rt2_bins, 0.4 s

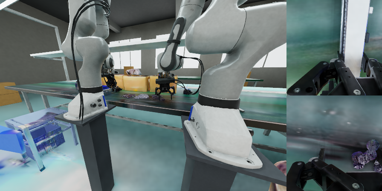R 301 -100 6, 1 -12 -99, -9 99 -12, 88. L 361 466 31, -1 0 -100, 10 99 0, 33. Camera -377 -154 225, 91 32 -27, 34 -94 0

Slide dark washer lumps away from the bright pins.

0 131 108 128 128 128 128 0 128 128 128 130 128 128 84
